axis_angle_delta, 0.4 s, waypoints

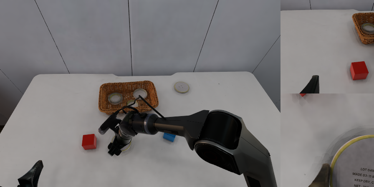R 280 86 42, 15 23 -96, 80 -59 -2, 83. L 117 301 304, 87 -2 -50, -2 -100 0, 100. Camera 5 16 688, 64 -3 -77, -5 -100 0

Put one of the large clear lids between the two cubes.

right position: 0.1 0.8 -1.8; rotation: 0.62 -0.61 0.49 2.1; gripper: 7.2
left position: 0.0 0.0 0.0
